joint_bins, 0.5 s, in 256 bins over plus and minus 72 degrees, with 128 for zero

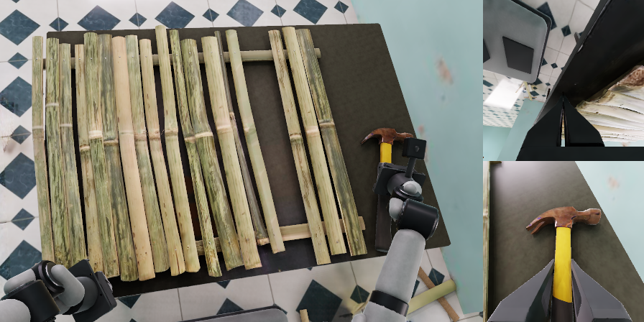R joints 8 4 33 -106 -13 52 -25, 486 -435 17, 67 -19 -72, -27 -96 1, 26. L joints -73 44 -123 -86 -123 -3 10, 289 221 13, 11 -31 -94, 91 42 -3, 0. Camera 229 98 870, 33 -20 -92, -13 -98 16

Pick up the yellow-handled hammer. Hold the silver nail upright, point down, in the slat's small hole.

127 129 129 127 128 130 127 0 124 130 127 124 129 127 128 0
